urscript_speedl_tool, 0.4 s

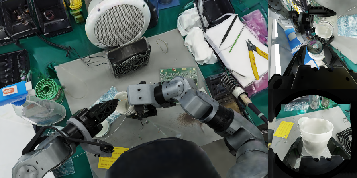R -14 651 132, -75 65 -10, -12 1 99, 59. L -60 553 116, 59 44 68, -60 80 2, 45. Camera 714, 0 96 26, 100 0 0

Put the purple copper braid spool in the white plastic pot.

speedl(in_tool([0.000, 0.000, 0.000, 0.00, 0.00, 0.00]), a=5) # right
rq_move(199) # right
speedl(in_tool([0.010, 0.009, 0.023, -0.15, 0.14, 0.78]), a=5) # left
rq_move(255) # left
